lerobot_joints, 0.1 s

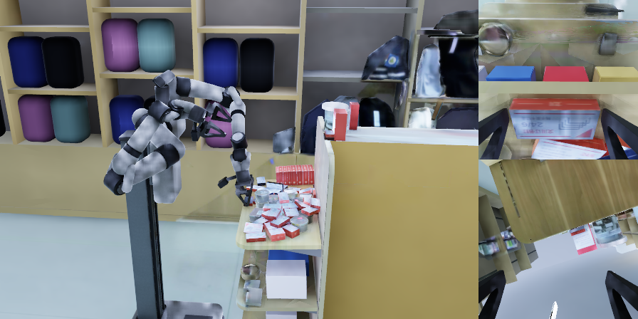R joints 40 65 125 -142 14 -51 -72, 283 -263 357, 92 2 -40, 12 94 33, 89. L joints -79 13 -93 -99 -29 -3 -61, 351 -100 -3, 18 -1 -98, 1 100 -1, 82. Camera 477 -1755 782, -9 93 -34, 100 10 0
{"right_j1.pos": 39.5, "right_j2.pos": 64.7, "right_j3.pos": 125.3, "right_j4.pos": -141.7, "right_j5.pos": 14.0, "right_j6.pos": -50.7, "right_j7.pos": -71.8, "right_grip.pos": 99, "left_j1.pos": -79.2, "left_j2.pos": 12.9, "left_j3.pos": -93.4, "left_j4.pos": -98.6, "left_j5.pos": -28.8, "left_j6.pos": -2.7, "left_j7.pos": -61.5, "left_grip.pos": 91}

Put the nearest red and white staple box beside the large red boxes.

{"right_j1.pos": 39.5, "right_j2.pos": 64.7, "right_j3.pos": 125.3, "right_j4.pos": -141.7, "right_j5.pos": 14.0, "right_j6.pos": -50.7, "right_j7.pos": -71.8, "right_grip.pos": 99, "left_j1.pos": -79.2, "left_j2.pos": 12.9, "left_j3.pos": -93.4, "left_j4.pos": -98.6, "left_j5.pos": -28.9, "left_j6.pos": -2.7, "left_j7.pos": -61.4, "left_grip.pos": 90}
